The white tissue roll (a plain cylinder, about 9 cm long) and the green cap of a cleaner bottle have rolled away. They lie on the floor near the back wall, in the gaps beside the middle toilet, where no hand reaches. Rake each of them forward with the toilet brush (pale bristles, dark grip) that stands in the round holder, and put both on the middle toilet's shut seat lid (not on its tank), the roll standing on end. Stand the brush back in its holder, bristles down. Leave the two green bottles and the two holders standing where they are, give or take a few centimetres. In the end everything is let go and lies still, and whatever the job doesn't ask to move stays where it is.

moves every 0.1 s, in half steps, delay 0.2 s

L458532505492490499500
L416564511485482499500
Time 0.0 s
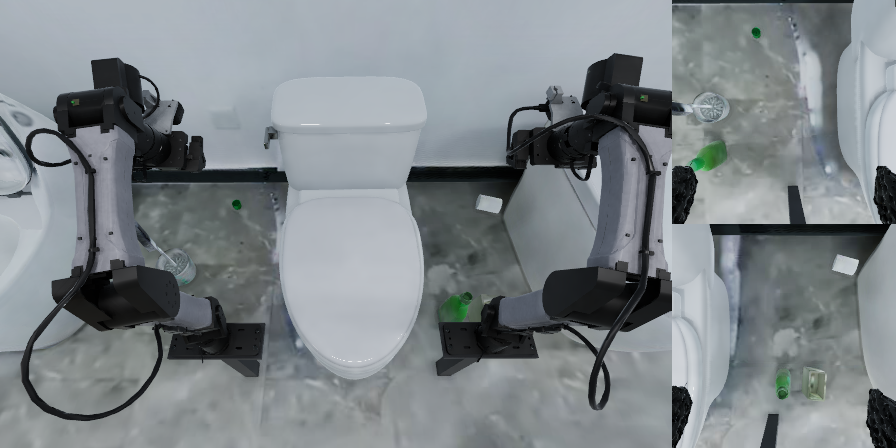C559 R596635371498589546600501502094 L420637368501589545600499501094

L382594517480474497500
L374602522480476497500
L376596527484480499500
L376590529485480501500
L373592526484480503500
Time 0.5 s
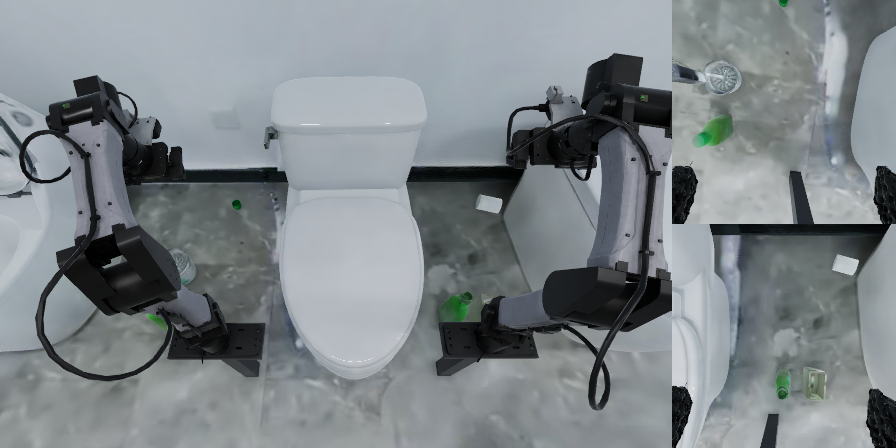C559 R596635371498589546600501502094 L398656370496595530598497522094

L370596523482478502500
L364594519482478504500
L362588520481476506500
L358580525483476507500
L361580524481476506500
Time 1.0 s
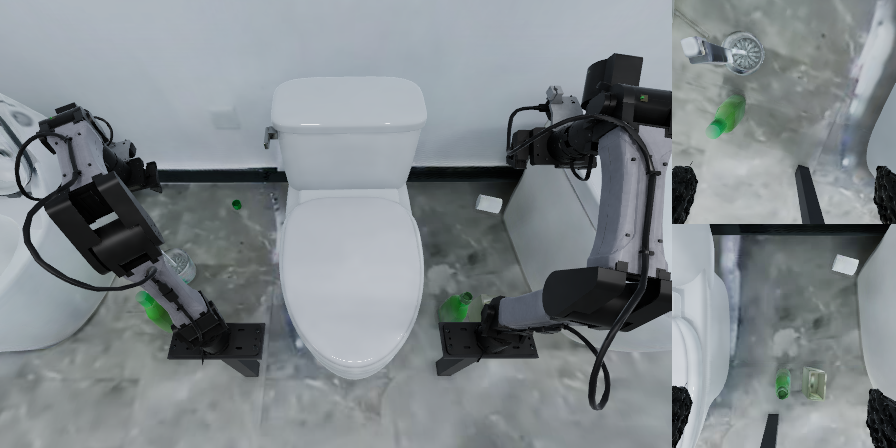C559 R596635371498589546600501502094 L374678374497599514592498538094

L374594522477478500500
L389610517472480495500
L420626513467486485500
L447638505460490476500
L481594487465494478500
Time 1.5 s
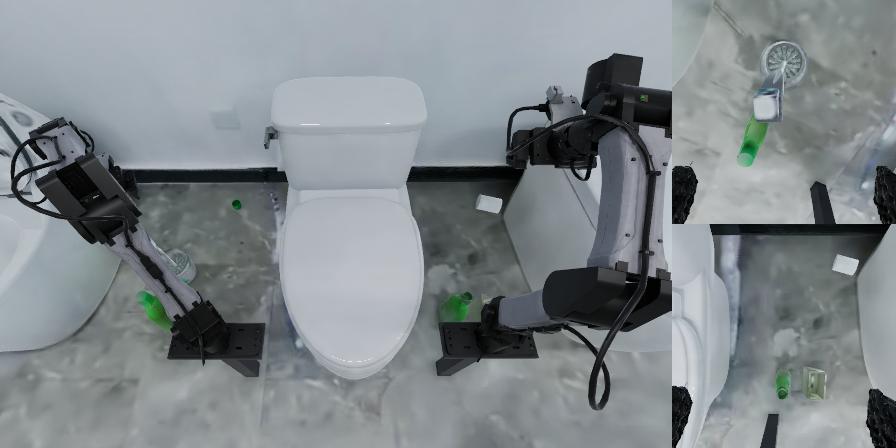C559 R596635371498589546600501502094 L351698382496600504588502548094

L506546470474496483500
L524498455479496487500
L514478467487496494500
L508478471489496496500
L505478474491496497500
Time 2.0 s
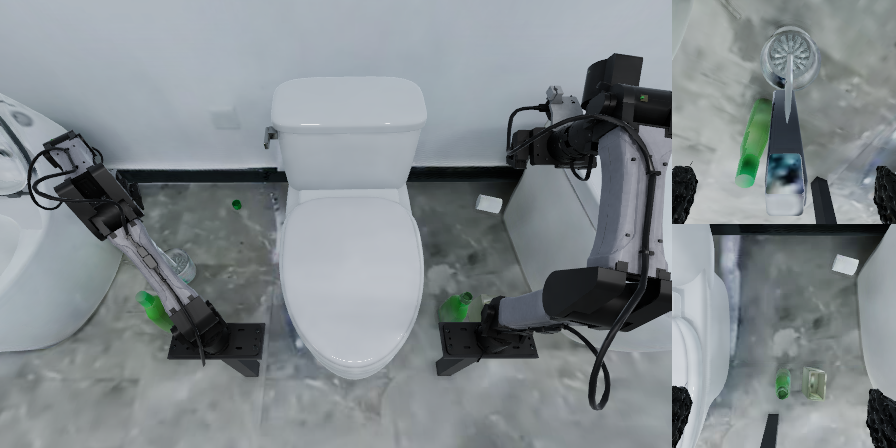C559 R596635371498589546600501502094 L348713384504600493587500549094

L505478474491498497500
L504480476492498497500
L504480476492498497500
L504480476492498497500
L504480476492498497500
L504480476492498497500
L504482476492498497500
L503482478492498497500
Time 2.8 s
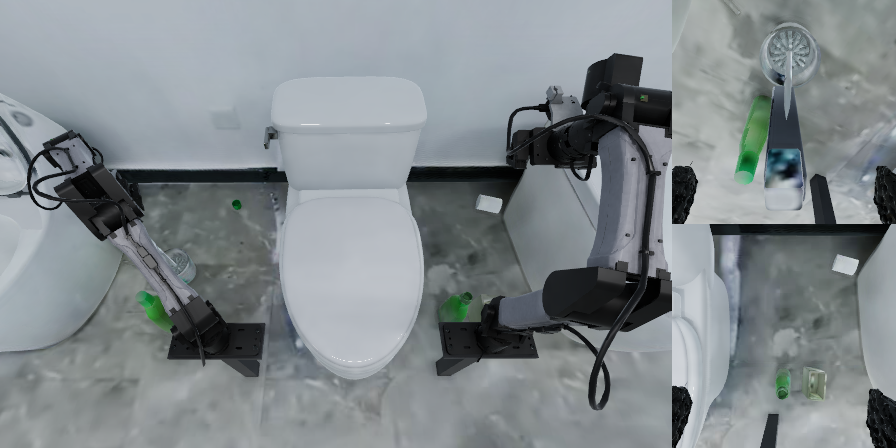C559 R596635371498589546600501502094 L348713383505600492587500549094

L503482484494498498500
L502482488
L501482492
L501484492
L500484494
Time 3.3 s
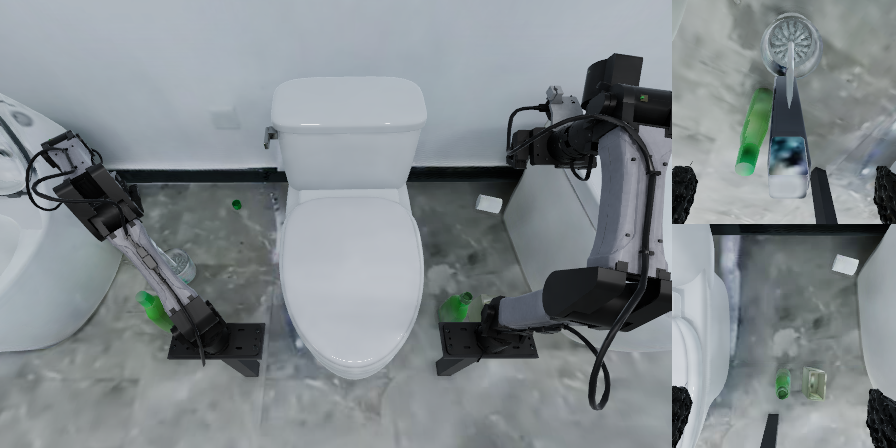C559 R596635371498589546600501502094 L349712381506599490587500550094

L500486494
L500486494
L500486494
L500486494
L500486494
L500486494
L500486494
L500486494
L500488494
L500492494
L499496496
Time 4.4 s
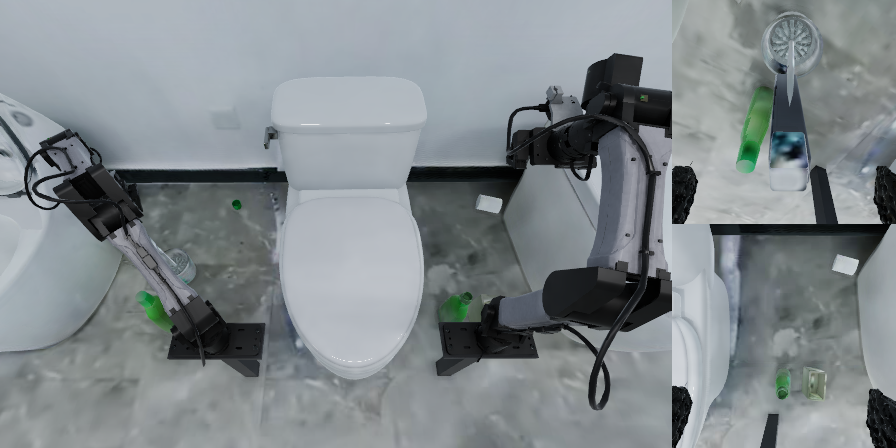C559 R596635371498589546600501502094 L349711381506599490587500550094

L499496497
L499496497
L500496500
L500496500
L500496500
L498496499
L500496500
L498496499
L498496499
L500496500
L509514492495502496500
L520532486491504490500
L518552485491504490500
L519570488491504490500
L517588489491504490500
L510598495496504494500
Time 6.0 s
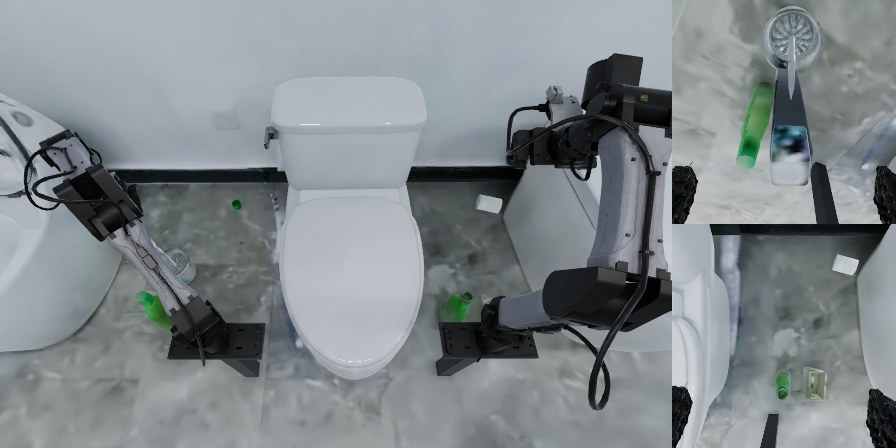C559 R596635371498589546600501502094 L350713379509599486587499550094

L506588500
L506574500497504497500
L503558503
L504550501
L507550498495502496500
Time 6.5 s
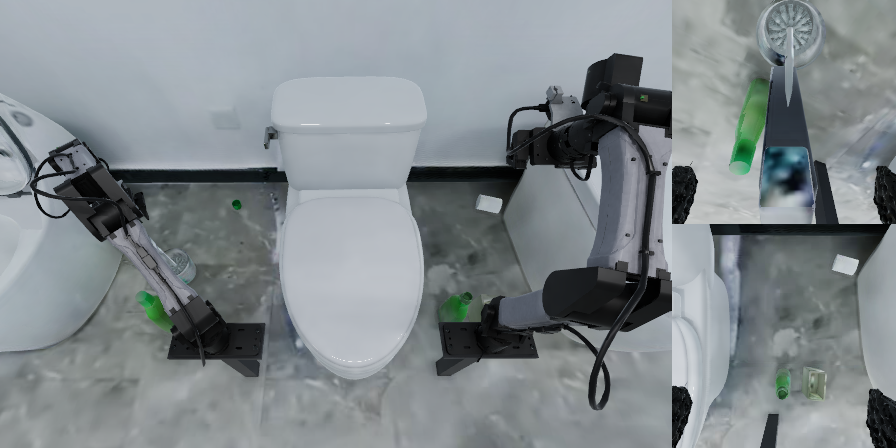C559 R596635371498589546600501502094 L350718379509599486587499550094

L508550496496502494500
L510550497496502494500
L510548497496504494500
L508546496496504494500
L509546499496504494500
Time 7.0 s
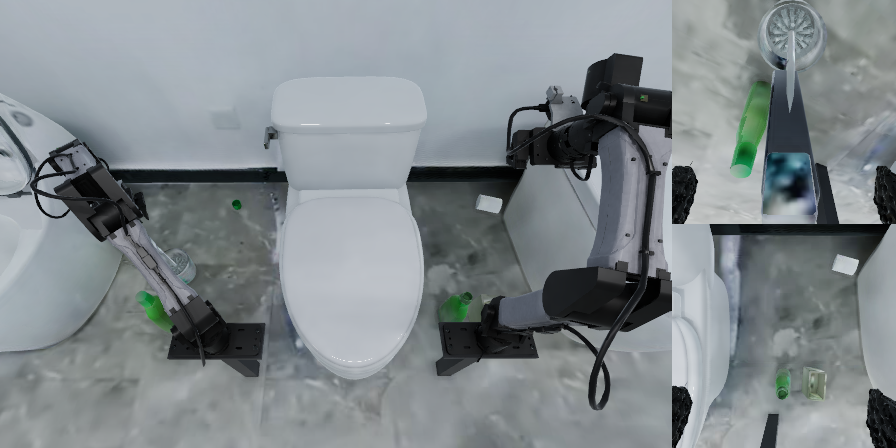C559 R596635371498589546600501502094 L350719379508599486587500550094

L509546499496504494500
L507546498495502496500
L507544498497504497500
L507544498497502497500
L507544498498502495500
L509544499498504495500
L509542499498504495500
L509542499498504495500
L509544499498502495500
L510544497496502494500
L509544499498504495500
L509542499498504495500
L500500500500500500500
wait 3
L503514499
L507534498497502497500
L510544497496504494500
L510544497496504494500
L510542497498502495500
L510542497498502495500
L510542497496502494500
L510542497496502494500
L510542497496502494500
L510542497496502494500
L510542497496502494500
L507538498
L504526501
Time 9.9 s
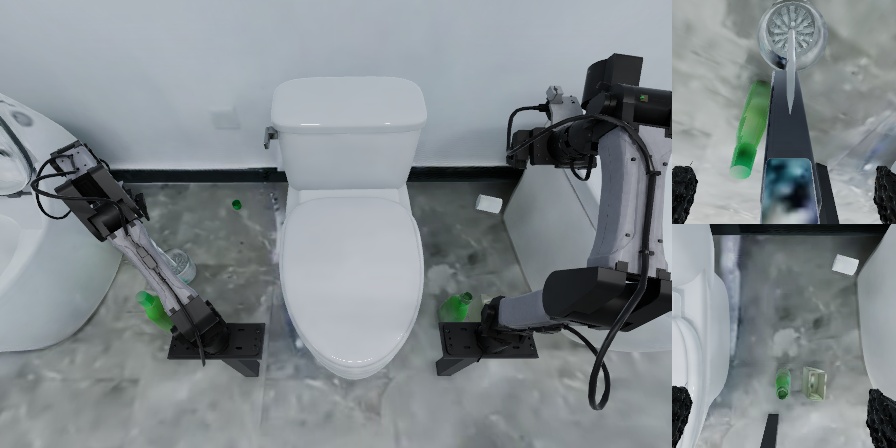C559 R596635371498589546600501502094 L351721378510598485587499550094

L501510504
L500502506
L500500506
L500500506
L501500504
L501500504
L501500504
L501500504
L501500504
L501500504
L501500504
L501500504502502501460
L501500504502502501460
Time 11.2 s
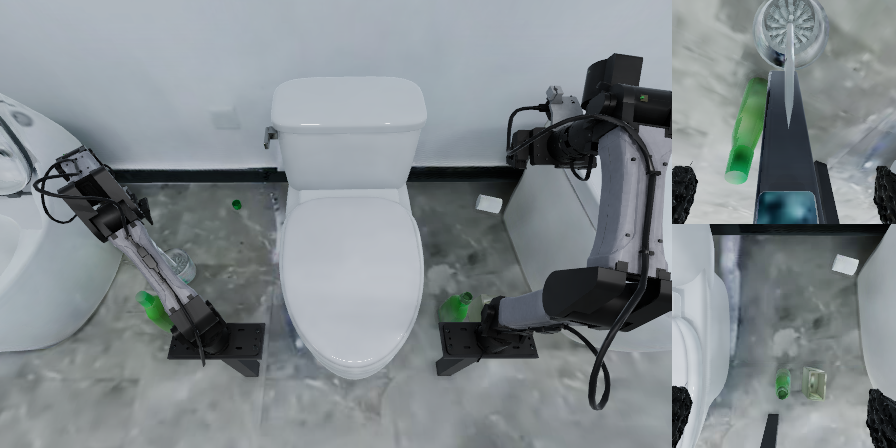C559 R596635371498589546600501502094 L351724378511598483587499550094

L501500504502502501460
L501500503502502501460
L503500503502502501460
L504500501502502501474
L503500503502502501475
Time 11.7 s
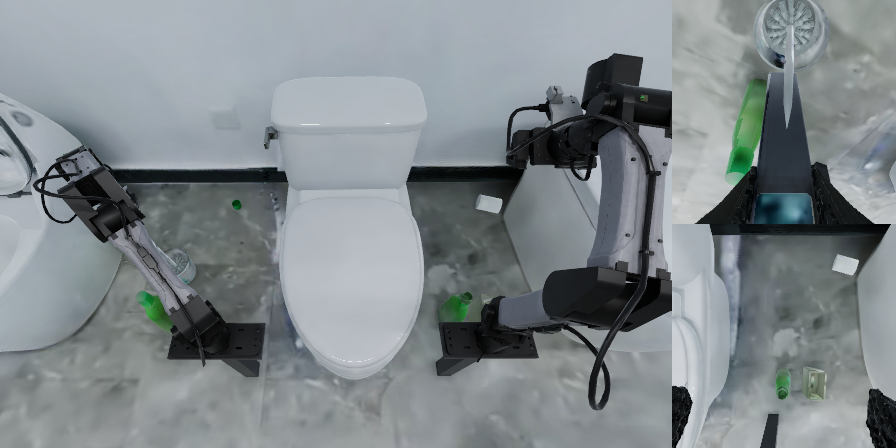C559 R596635371498589546600501502094 L351724378511598484587499550026

L502500501502502501475
hold
hold
hold
hold
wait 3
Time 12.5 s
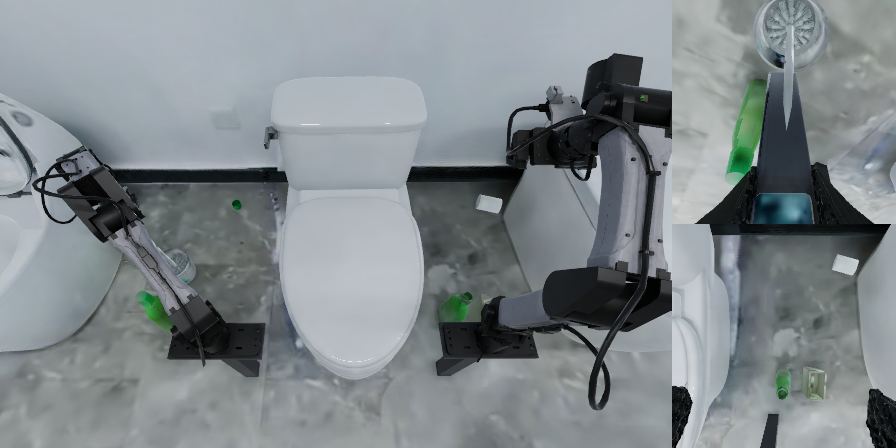C559 R596635371498589546600501502094 L351724378510598484587499550026

hold
L502478501
L505454498504500501490
L506432496
L506412494505500504490
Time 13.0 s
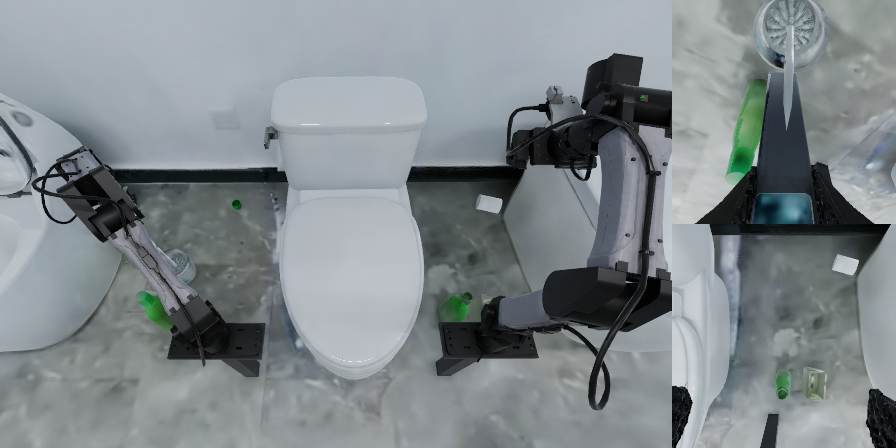C559 R596635371498589546600501502094 L351724378510598484587499549026

L506390496506500506490
L506370494506500506490
L509360492506498506490
L513360486506498506490
L520350477506498506490
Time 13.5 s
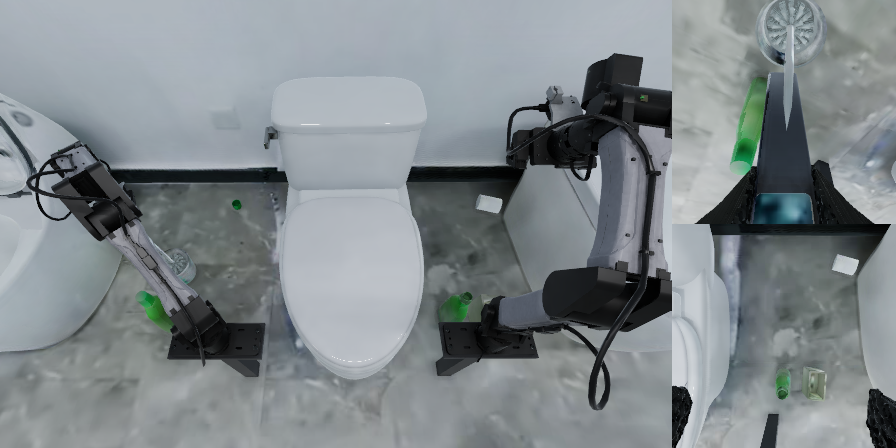C559 R596635371498589546600501502094 L352714377508599486587500548026

L529338470508498507490
L557336494518486504490
L580344519523474500490
L598406584534454488490
L612466642543438479490
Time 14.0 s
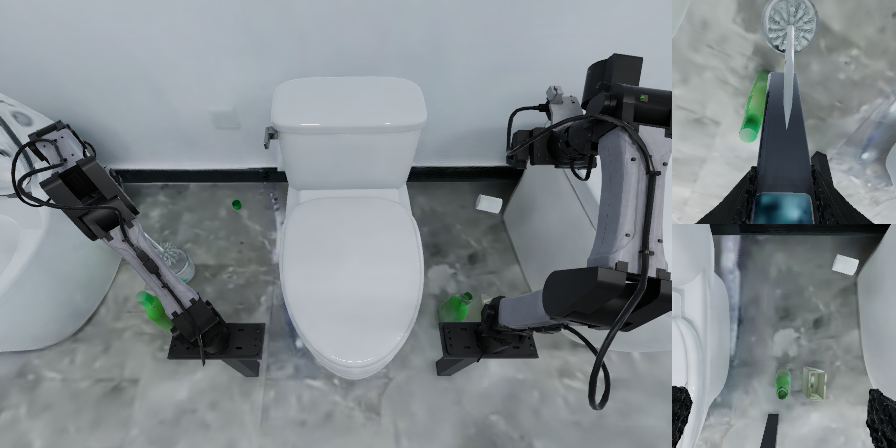C559 R596635371498589546600501502094 L355694376503600493586501551026

L620502674546430471490
L613510689550424471490
L598502688551424473490
L589506683550426473490
L585504677548430472490
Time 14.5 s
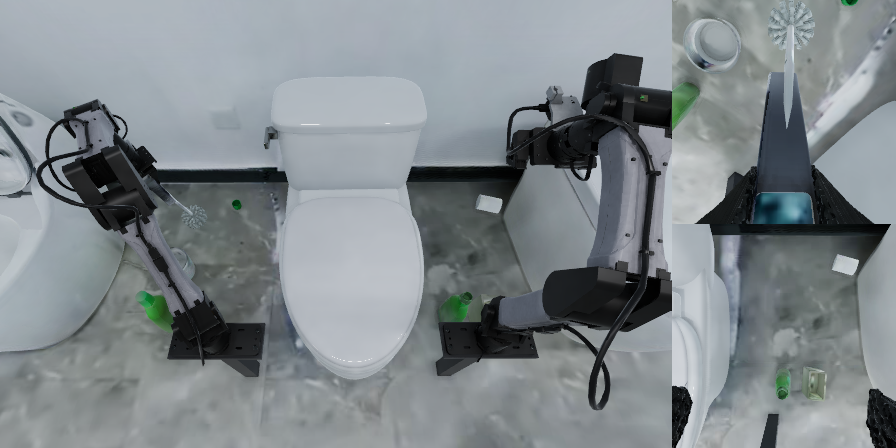C559 R596635371498589546600501502094 L379694404512598519562478576026

L584502679548432472490
L568498678547438480490
L553490679549444487490
L529510650536462493490
L508526625528478499490
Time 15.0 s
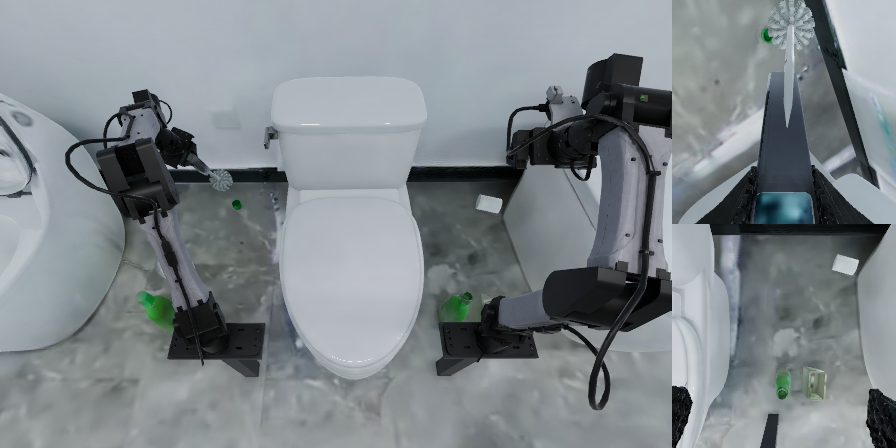C559 R596635371498589546600501502094 L395700428512592538534460585026

L487538593515488501490
L479546567504494501490
L474520540503492503490
L478496514502492505490
L482472504505492504490
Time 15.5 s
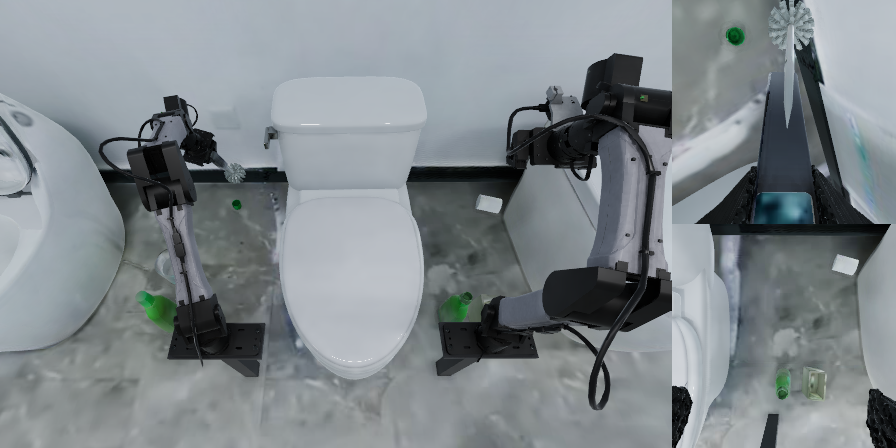C559 R596635371498589546600501502094 L398716441512591540529459586026

L482466511507494504490
L483454519511494504490
L481450525513494505490
L481448525513494505490
L481448523513494505490
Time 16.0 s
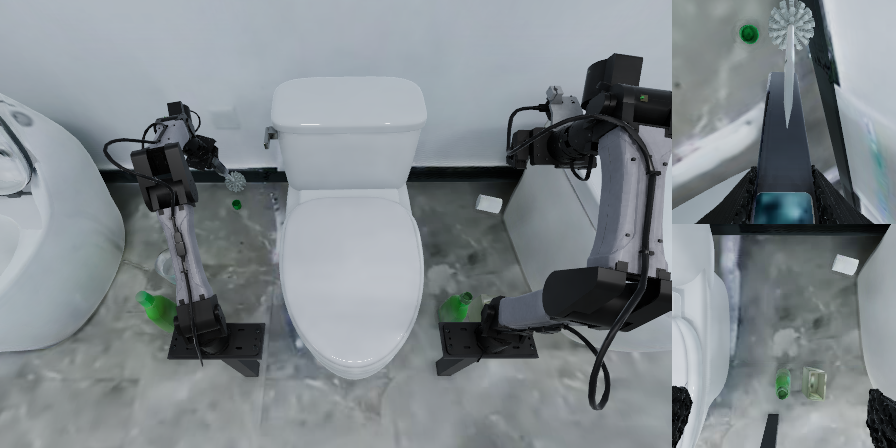C559 R596635371498589546600501502094 L399720438512593536528463588026

L481448523513494505490
L481450523513494505490
L481448525513494505490
L481448525513494505490
L481448523514494503490
L481448523514494503490
L481448525514494503490
L500500500500500500490
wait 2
L496486511
L482444534516496503490
L471408554527492507490
L463388564533490509490
L459372570537488510490
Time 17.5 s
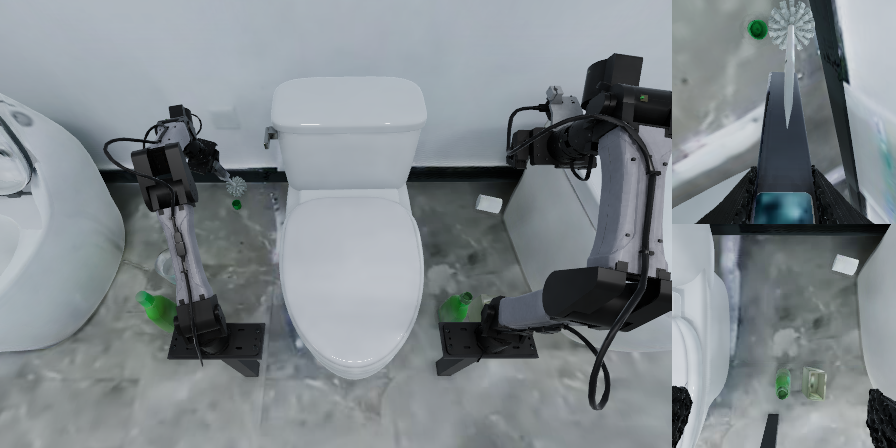C559 R596635371498589546600501502094 L399720438512593535528463588026

L461384563533490507490
L465398552527490507490
L478436528518492504490
L490470509508496501490
L492472510508496501490
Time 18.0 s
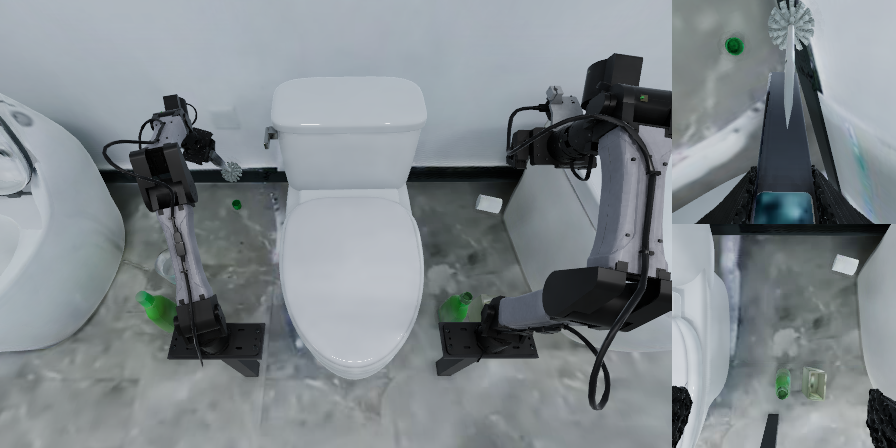C559 R596635371498589546600501502094 L396713442509590542528457586026

L492468512508496501490
L489456520512496502490
L488454521512496502490
L487454521512496502490
L487454521512496502490
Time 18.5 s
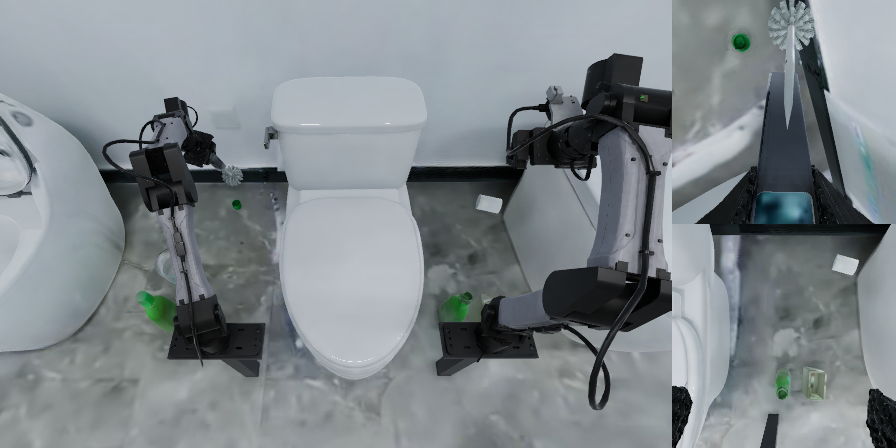C559 R596635371498589546600501502094 L397715441510591539528459587026

L487454521512496502490
L487454521511496504490
L487454521511496504490
L487456521511496504490
L488454521512496502490
L488454521512496502490
L488454521512496502490
L500500500500500500490
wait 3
L497492503
L494482506504498501490
L493474508506496502490
L492474510506496502490
L492474510506496502490
L492476510506496502490
L492474510506496502490
L492474510506496502490
L492474510506496502490
L492476510506496502490
L492474510506496502490
L493476508506498502490
L493476508506498502490
L494476511506498502490
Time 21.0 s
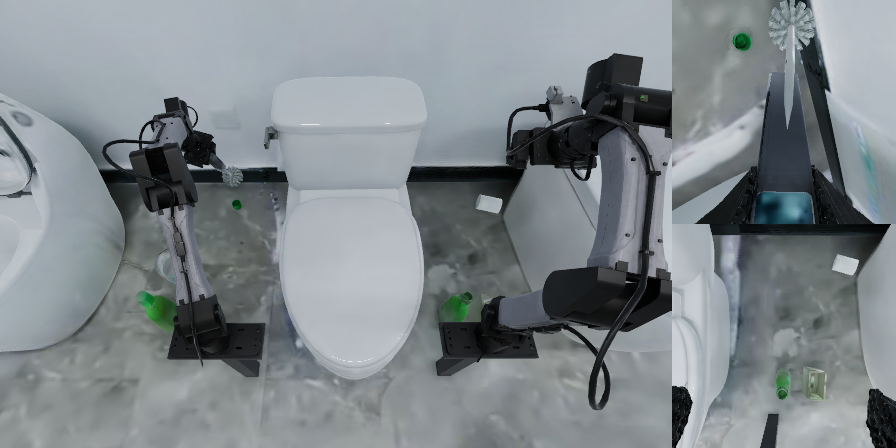C559 R596635371498589546600501502094 L397716440510591539527460587026

L495476509506498502490
L493476508506498502490
L493476508506498502490
L482482515516494503490
L472490520525492507490
L474508514523492506490
L478510514521494507490
L483534513515496505490
L489562509509496503490
L490568509508496503490
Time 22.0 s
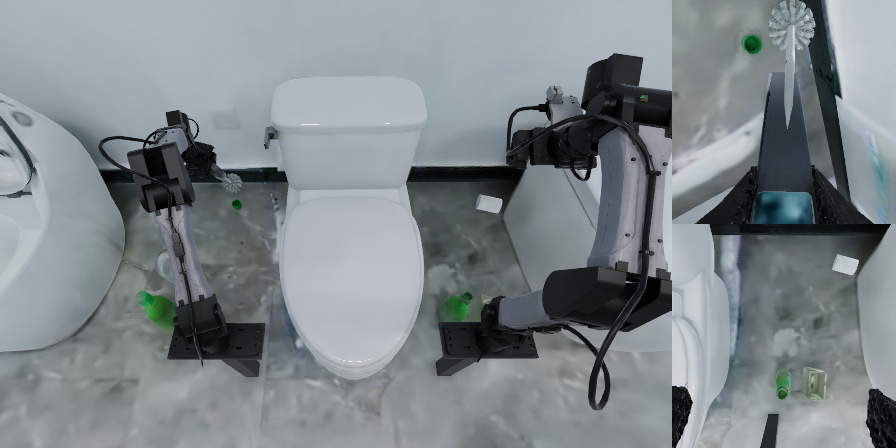C559 R596636371498589546600501502094 L395726437509591541526458587026

L491578508506498502490
L495586496
L498588487
L503544478
L505504474501500503490
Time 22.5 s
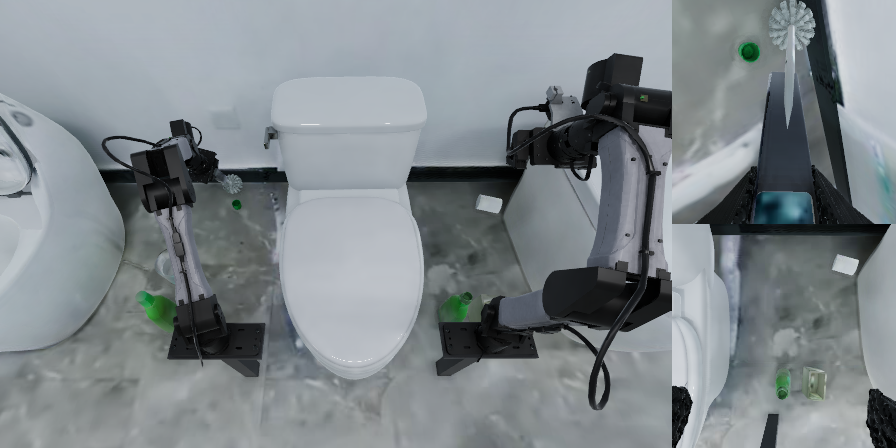C559 R596636371498589546600501502094 L395733438508590544526456586026

L517492426477500494490
L528482387451500488490
L530470371442500484490
L530468362438500485490
L526474374443500487490
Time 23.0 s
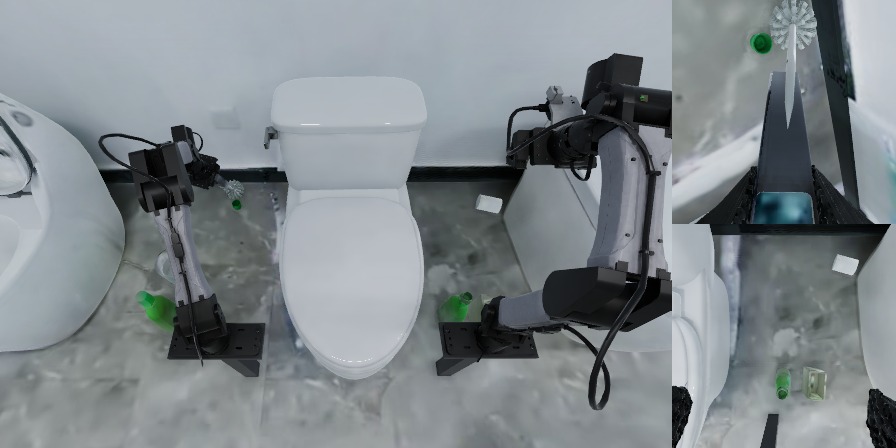C559 R596636371498589546600501502094 L397731430510593536525462589026

L524480388449500489490
L526494388453502488490
L529506383453502488490
L519506426468502493490
L510504465484502499490
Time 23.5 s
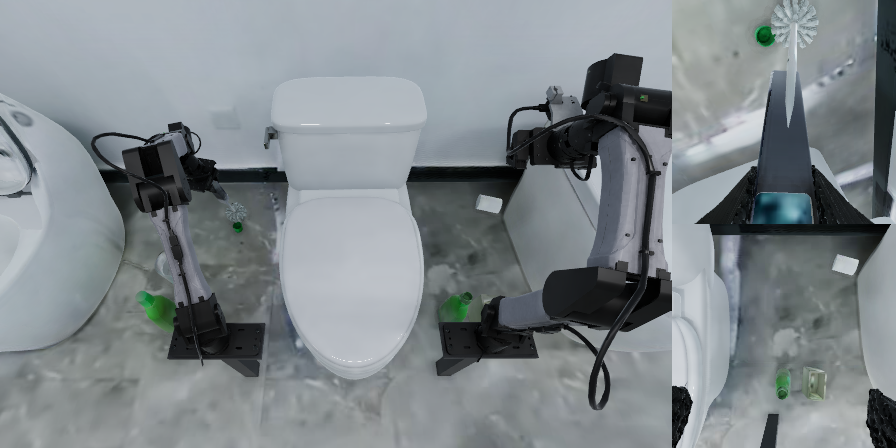C559 R596636371498589546600501502094 L401727418516597517523479595026

L507506475487502500490
L507506475487502500490
L507506475487502500490
L507504475487502500490
L507506473487502500490
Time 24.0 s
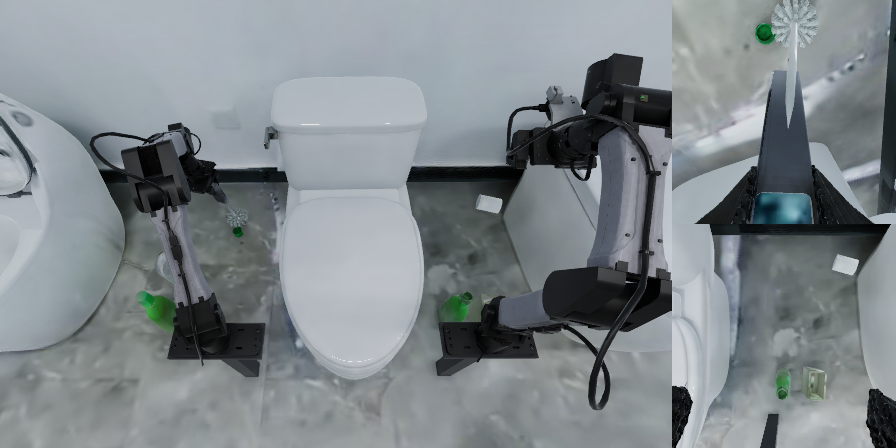C559 R596636371498589546600501502094 L401727417516597516523480595026

L507504475487502500490
L507506475487502500490
L507504475487502500490
L505506474487502500490
L505504474487502500490
L507506475487502500490
L507506475487502500490
L507504475487502500490
L505506474487502500490
R452506505513488505486 L501462477497502501490
R402510509526474509486 L497420478508502501490
R362510514540464514492 L499368478510502501490
R351490523551464518500 L498324487514502503490
R351480533559466520500 L506306483514502503490
R350478542559466525500 L519310469512504502490
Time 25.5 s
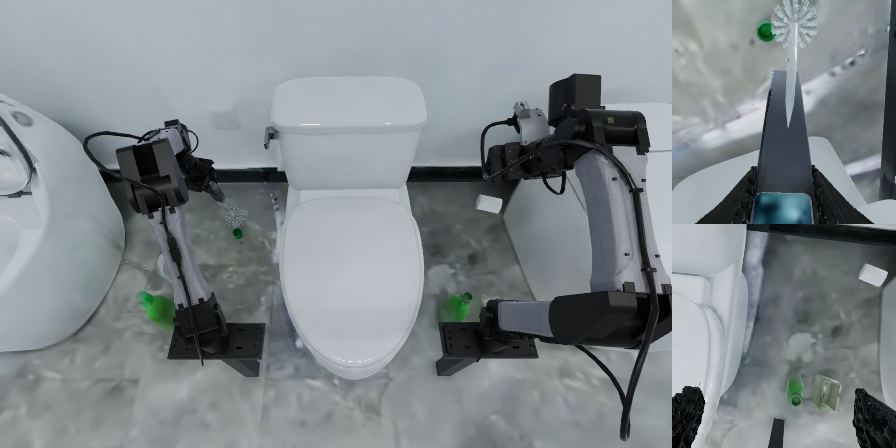C559 R575643370484583553597504524080 L401711415514597520523477595026

R350482544559468525500 L544334433508508503490
R349476545561470525500 L567358404504510501490
R345472544561470525500 L583386381499514502490
R344466542562472528500 L600410369497516501490
R343464539560474529500 L602424370497516501490
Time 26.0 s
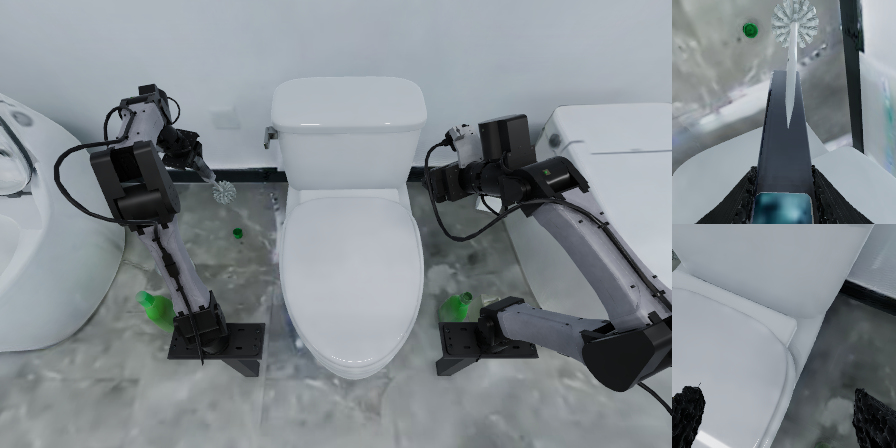C559 R544650371458566562585504553080 L408680402512596527527471592026

R339470538558474528500 L595428370497516503490
R338480533552476526500 L588426372499512504490
R338484527550476526500 L586426373501510504490
R339482521550476526500 L560454406497506501490
R339482514550476526500 L532484443
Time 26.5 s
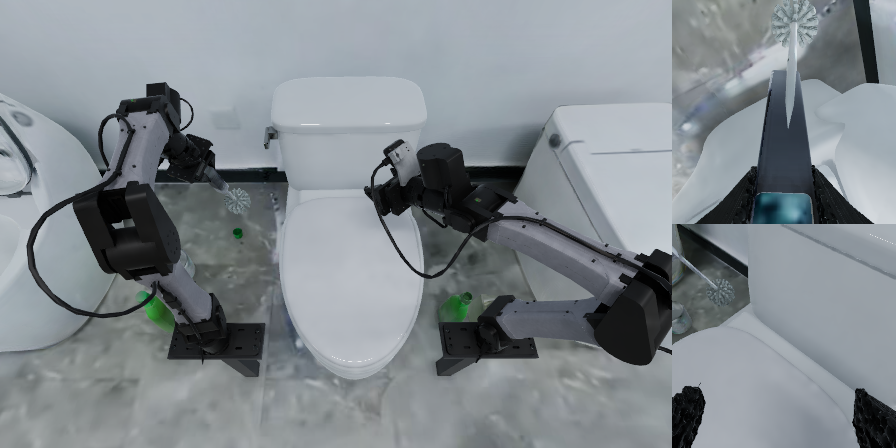C559 R515657372440550562571499570080 L425665381512595528537469588026

R340484511548476527500 L508510475492496499490
R342486505546476526500 L502520488492496499490
R340484504546476526500 L501518492494496500490
R334470502547474529500 L500516494494498500490
R330456503548474531500 L502514494494498500490
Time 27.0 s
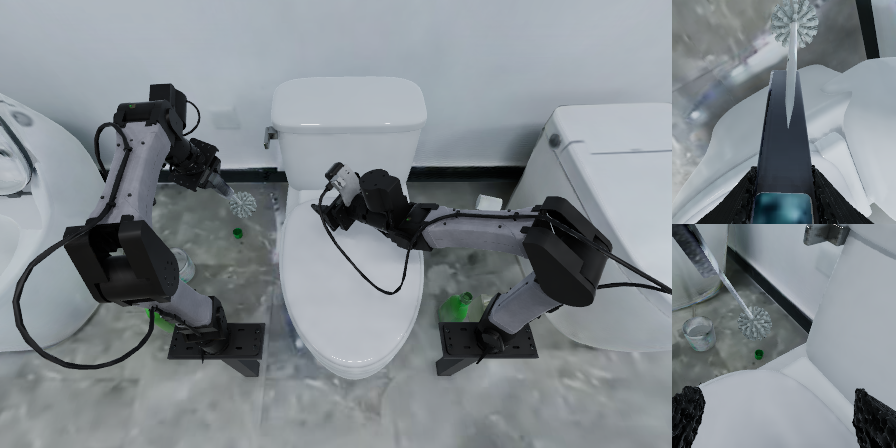C559 R485671370426538555555489583080 L429660374513595528539469587026

R329458498546472533500 L502514494
R331468493543470529500 L502514494
R332480485540468526500 L501514496
R385474484531474521500 L501514496
R436466484523482519500 L501514496
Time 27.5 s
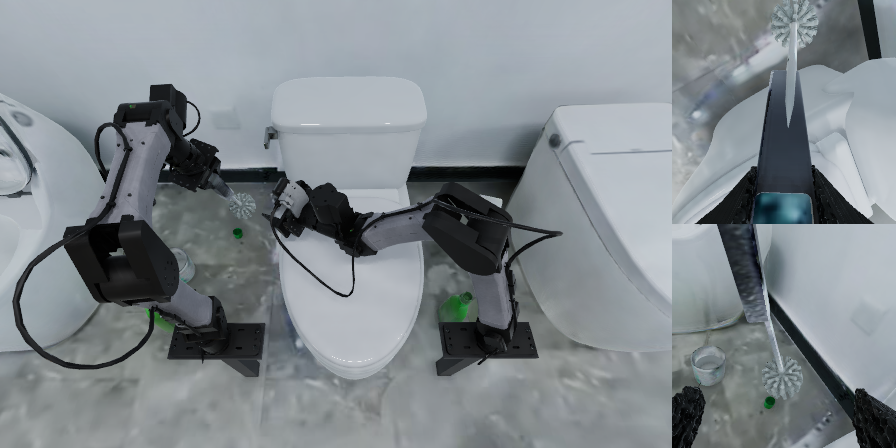C559 R451677371414520546541476588080 L429661374512595527539470587026

R474458489516490516500 L501514496
R481454494514494515500 L501514496
R482460496512494515500 L501514496
R484462497511494512500 L501512496
R484464497510496514500 L502508501
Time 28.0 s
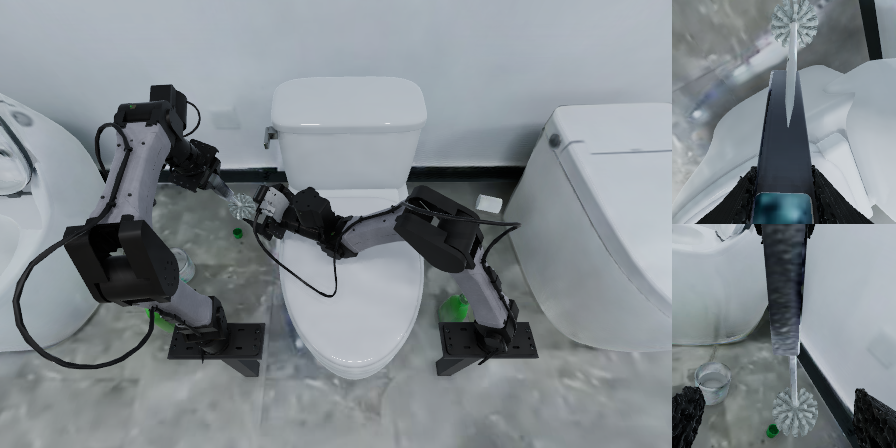C559 R447677369411517543538473588080 L429661374512596526538471588026

R484464497508496513500 L502504501
R484466497509496511500 L501504503
R484466497509496511500 L501504503
R484466497509496511500 L501504503
R484468497509496511500 L501504503
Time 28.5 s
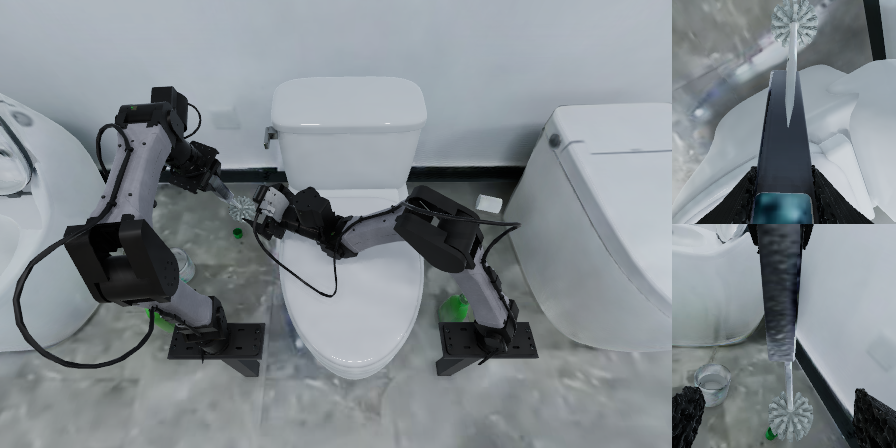C559 R447677369411516543538472588080 L429662373512596526538472588026

R484468497509496511500 L501504503
R484468497509496511500
R484468497509496511500
R484468497509496511500
R487472495507496511500
R491486495504496508500
R495500496
R495506496
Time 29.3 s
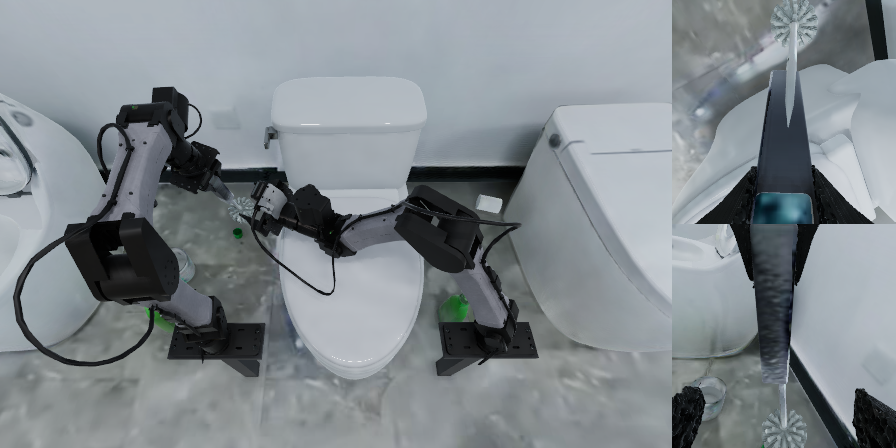C559 R446671370410510542538471588080 L429662374512596525538472588026

R497508497
R497508497
R497508497
R497508497
R497508497
R497508497
R497504497
hold
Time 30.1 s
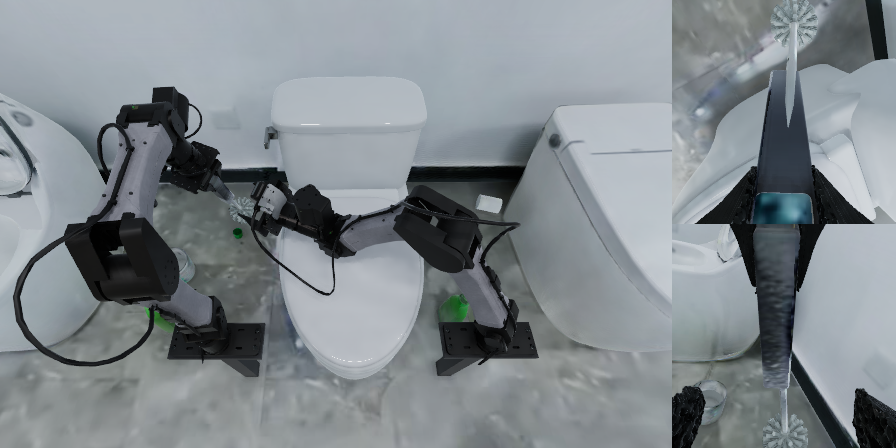C559 R445672369410510542538471588080 L429662374512596525538472588026

hold
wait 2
R480502508
R461502516
R447506524
R445518525498500495500
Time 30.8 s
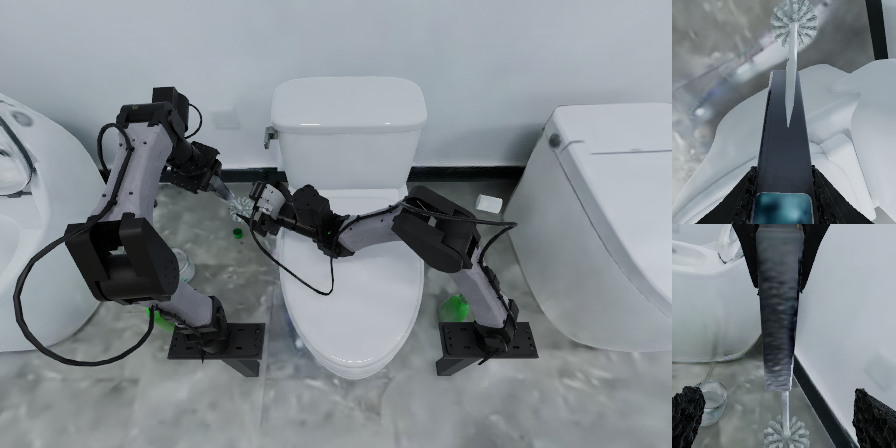C559 R442671370409507542538471588080 L429662374512596525538472588026

R447532524495500490500
R447540526494500487500
R447544524493502485500
R447544526493502485500
R465542516493500485500
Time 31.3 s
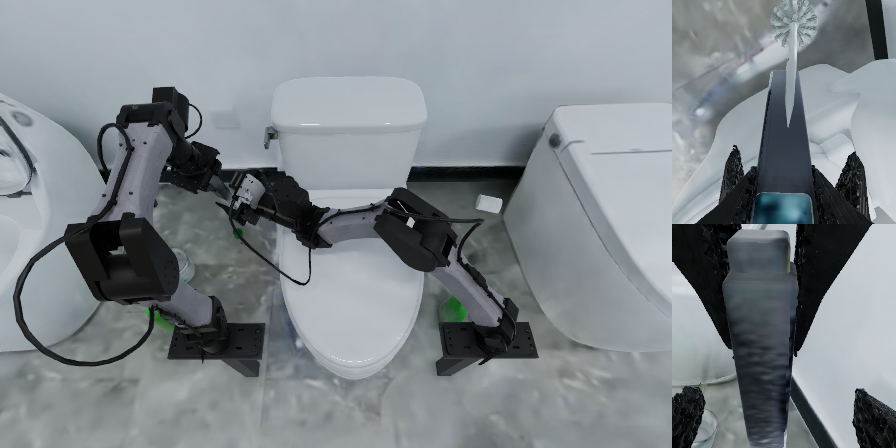C559 R430669376409502542539471587080 L429662374512596525538472588026

R486542510493502485500
R501544504493502485500
R503538503494502487500
R503534503494502487500
R503532503496502488500
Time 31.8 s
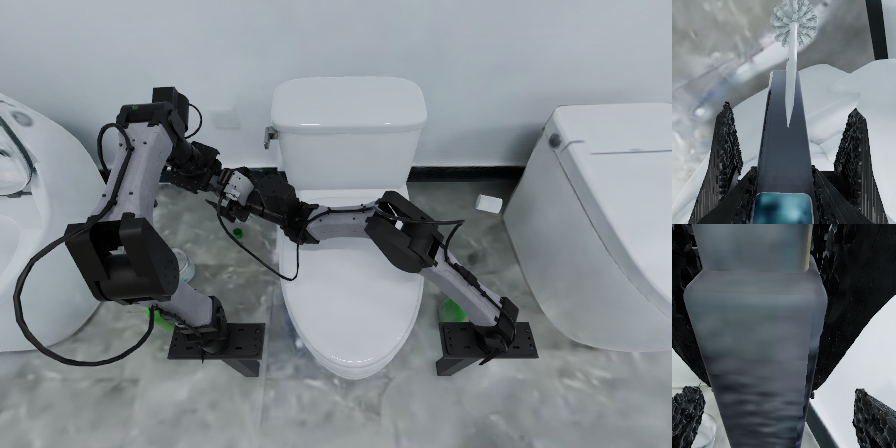C559 R425670378409504541538471588080 L429662374512596525538472588026

R503532503496502488500
R503530503495502490500
R503530503495502490500
R503530503495502490500
R503530503495502490500
R503530503495502490500
R503528503495502490500
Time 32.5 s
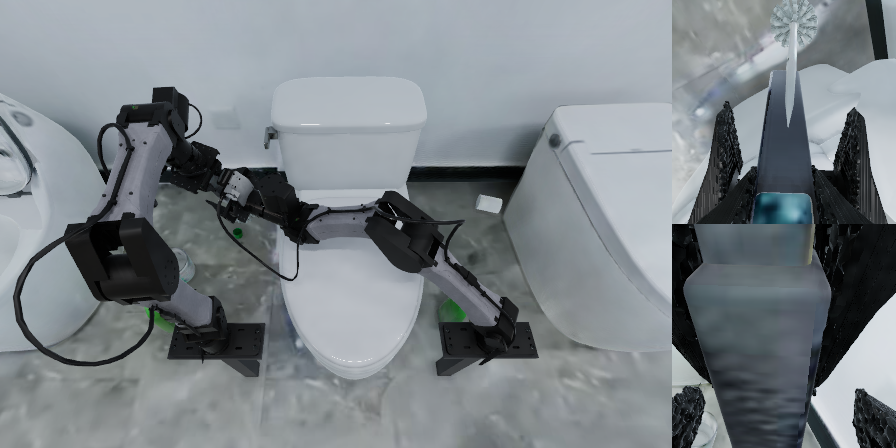C559 R425671378409505541538471588080 L429662374512596525538472588026

R503522503496502492500
R503518503498502495500
R501512503
R503510503
R503510503
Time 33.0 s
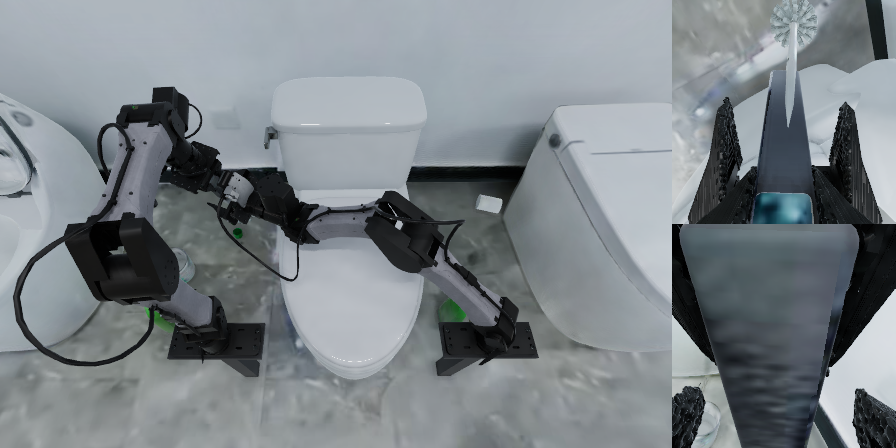C559 R425673378409508541537471588080 L429662374512596525538472588026

R503508503
R503510503
R503510503
R503510503
R501508503
R503510503
R503508503
R501508503
R501508503499502497460
R501508503499502497460
R501508503499500497460
R501506503501500498460
R501504503500500500468
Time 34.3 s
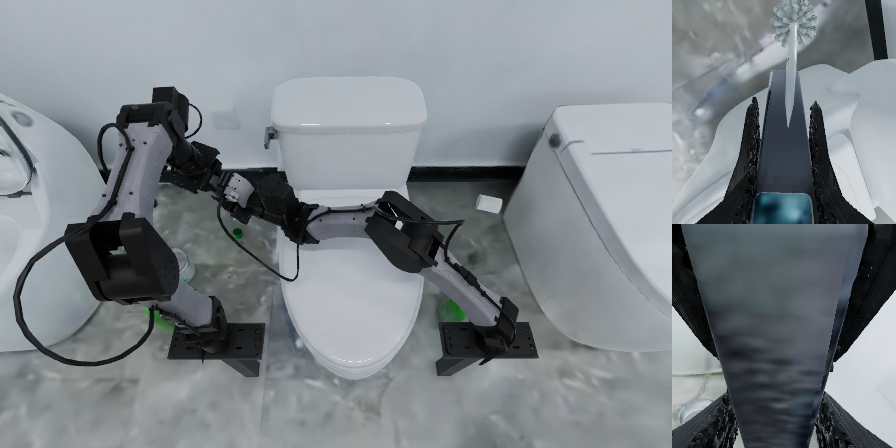C559 R425674378409509541537471588029 L429662374512596525538472588026

R501504503500502500474
R501504503500502500474
R501504503500502500474
R501504503
R501504503
R501504503
R502504501
R502504501
R502504501
R502504501
R502504501
R502504501
R502504501
R502504501
R502504501
R500504500
R500504500 L500500500500500500540
R500504500 L500500500500500500540
L501500498500500500537
R502488501 L502500494498500499507
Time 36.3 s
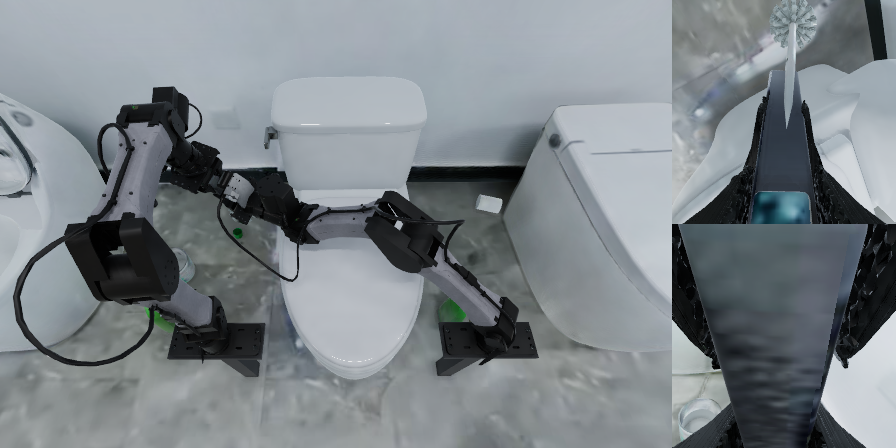C559 R426676378410511541537472589026 L429662374512596526538471588064

R500468500502500505490 L501502492
R499462502504500506490 L501502492
R499462502504500506490 L501502492
R499462502504500508490 L501502492
R499462502504500506490 L501502492
R499462502504500508490 L501502492
R499462502504500508490 L501502492
R499462502504500508490 L501502492
R499462502504500506490 L453476501502498511500
R499462502504500508490 L406452510507494522500
R499464502504500506490 L364426519512494534500
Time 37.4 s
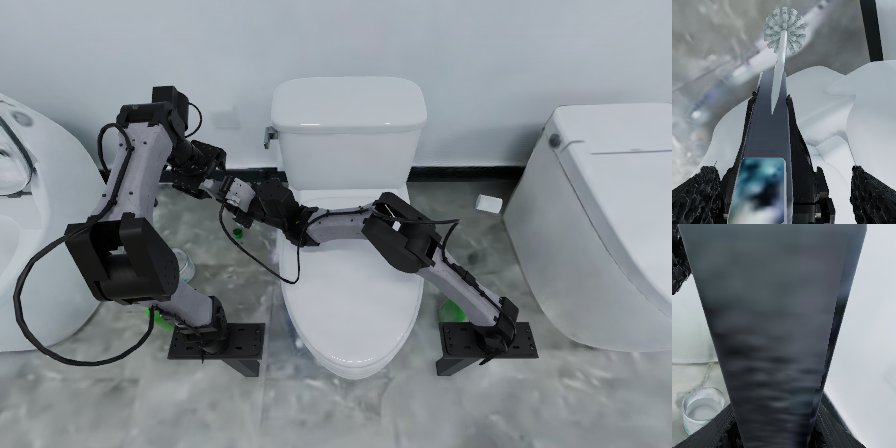C559 R426679378410513541536472589026 L427661375511595528538470588070

R499464502504500506490 L344416523514494541500
R516412491490500516490 L346420517511498542500
R532362479479502524490 L348426511507498542500
R548310470467502533490 L396452502500502530500
R554244466465504547490 L442474495497504520500
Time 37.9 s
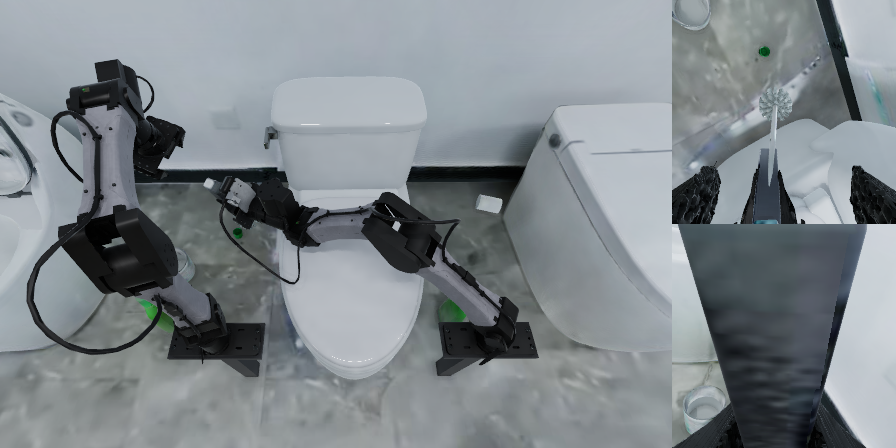C559 R427682377410517541536475590026 L401647382490591540537466587070

R563204465469506555490 L482494490492506510500
R574206462473508554490 L491496490494504506500
R597250464477508543490 L492496491494502504500
R611296466481510530490 L492496493496502505500
R631334471490510518490 L494494494496502505500
